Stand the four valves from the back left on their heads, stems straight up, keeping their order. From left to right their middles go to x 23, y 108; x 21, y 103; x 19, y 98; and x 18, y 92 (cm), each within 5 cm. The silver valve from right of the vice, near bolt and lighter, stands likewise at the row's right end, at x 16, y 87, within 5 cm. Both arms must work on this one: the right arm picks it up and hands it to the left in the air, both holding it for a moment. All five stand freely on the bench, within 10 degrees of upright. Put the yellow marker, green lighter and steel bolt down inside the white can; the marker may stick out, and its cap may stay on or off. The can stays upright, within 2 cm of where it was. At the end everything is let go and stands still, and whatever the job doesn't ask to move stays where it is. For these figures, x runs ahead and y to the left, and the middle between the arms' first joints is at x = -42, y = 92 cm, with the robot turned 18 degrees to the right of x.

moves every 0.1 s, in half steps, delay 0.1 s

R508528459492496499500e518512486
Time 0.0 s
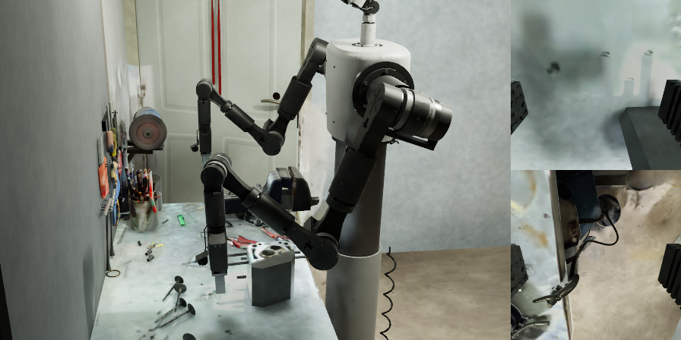C521 R452703797500600500490500599080e520686810 L477709585504600503491497600080e542688590

R535586367476492498500e561540452
R567618292462490494500e594554427
R574592320467492491500e583542438
R542540422484498494500e541518472
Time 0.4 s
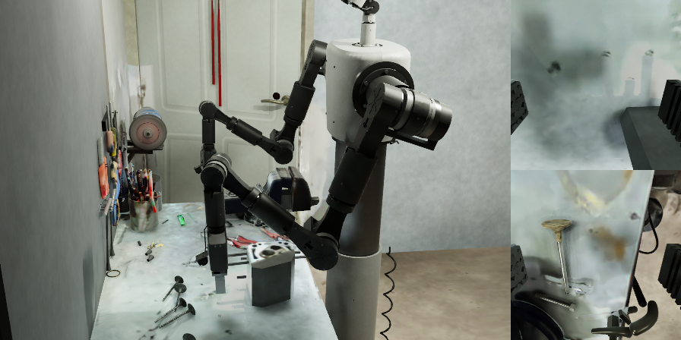C521 R462722763503597478484523596080e529692803 L477709585504600503491497600080e542688590

R514510485
R504500504
R502500504
R502500504
R502500504
R502502504
R502500504
R502500504
hold
R502502504
R502500504
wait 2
R502508502500500500460 L500500500500500500460
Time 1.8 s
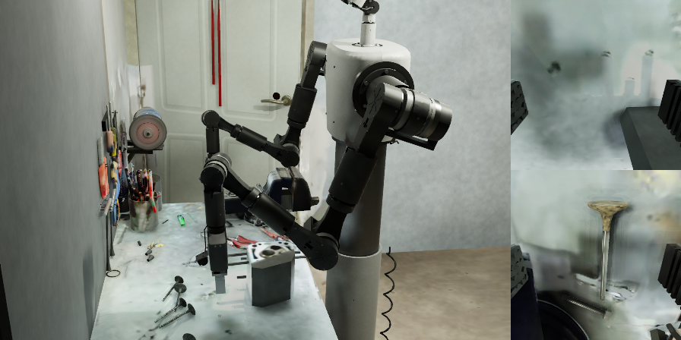C521 R463723760503597476484524596080e533694800 L477709585504600503491497600080e542688590

R502516502500500500460 L500500500500500500460
R502518502500500498460 L500500500500500500464
R502518502502500498477 L500500500500500500485
R502518502502500500492
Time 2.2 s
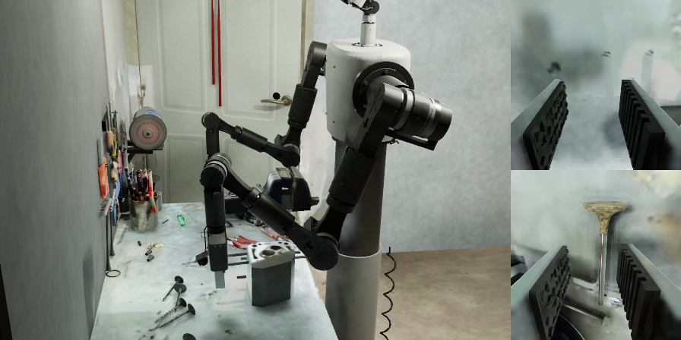C521 R463725761503597475485525596022e534694800 L477709585504600503491497600028e542688590

R502516502 Le498500516
R502518500e505502515 Le498500518
R502518500e504502517 L500500504
R504522504
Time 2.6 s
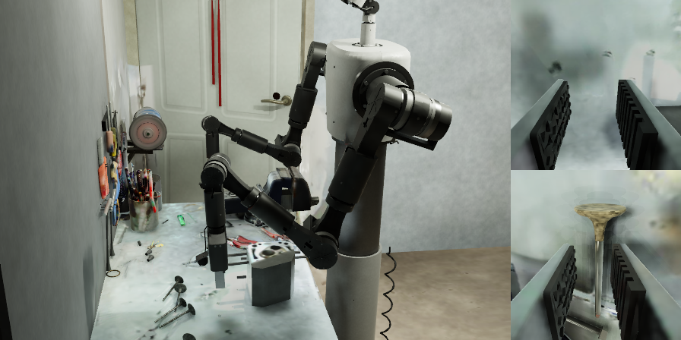C521 R463729761503597476484524596021e535695802 L477709585504600503491498600028e542688592

R502526502
R502520502
R502510502
R502504500500500500480
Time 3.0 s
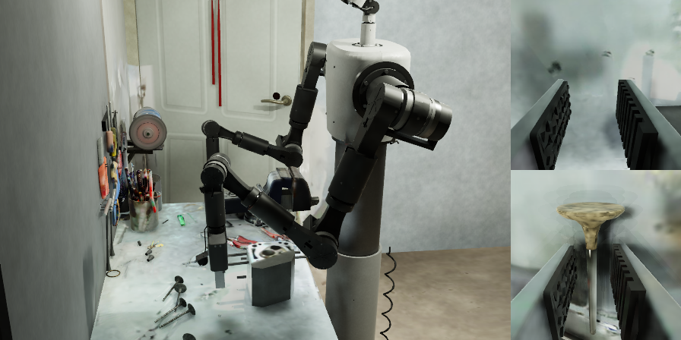C521 R463732761503597476485524596021e536695802 L477709585504600503491498600028e542688592

R502502502500500500480
hold
hold
hold
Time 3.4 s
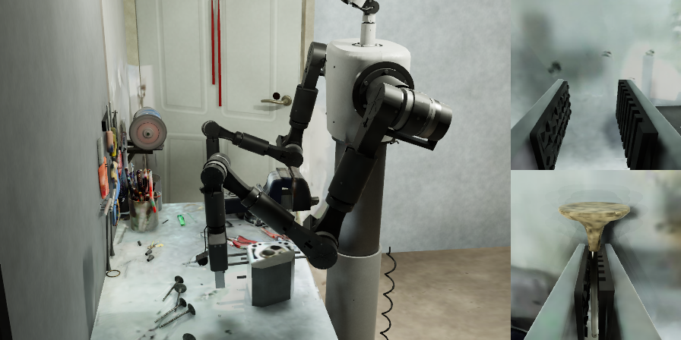C521 R463733761503597476485524596004e535695802 L477709585504600503491498600028e540687593

hold
R500464500 L490476519
R500426500 L482452540
R494400499 L472436556
R494392499 L470430561
R492386499e437468504 L465424565
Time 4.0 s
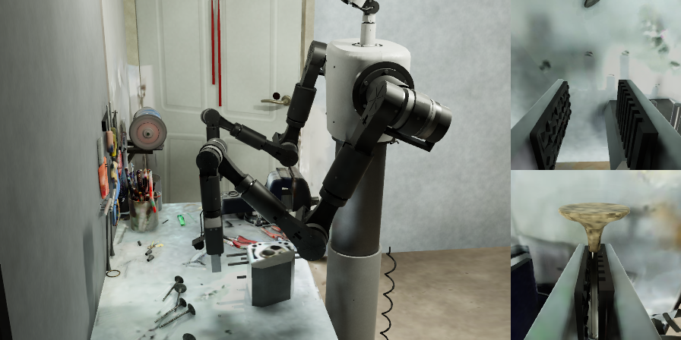C521 R464715762505597477485524596004e528691802 L473697595505600503490498600028e533682599

R492388499e433464503 L466426563
R492396501 L470430559
R492402499 L472434556
R492442499 L483460532
